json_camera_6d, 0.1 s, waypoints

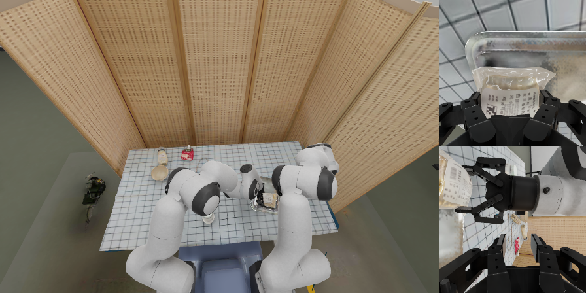R 342 177 1097, -96 19 21, -29 -63 -72, 35. L 275 329 1154, 42 66 63, 21 -74 64, 67. Camera 1153, 1 -63 -78
{"right": {"position": [0.342, 0.177, 1.097], "rotation": [0.007, 0.751, -0.660, -0.286, -0.631, -0.721], "gripper": 0.035}, "left": {"position": [0.275, 0.329, 1.154], "rotation": [-0.884, 0.136, 0.448, 0.209, -0.741, 0.639], "gripper": 0.067}}

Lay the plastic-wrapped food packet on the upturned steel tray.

{"right": {"position": [0.342, 0.177, 1.097], "rotation": [0.003, 0.751, -0.660, -0.290, -0.631, -0.720], "gripper": 0.036}, "left": {"position": [0.282, 0.333, 1.172], "rotation": [-0.883, 0.115, 0.455, 0.218, -0.758, 0.615], "gripper": 0.027}}
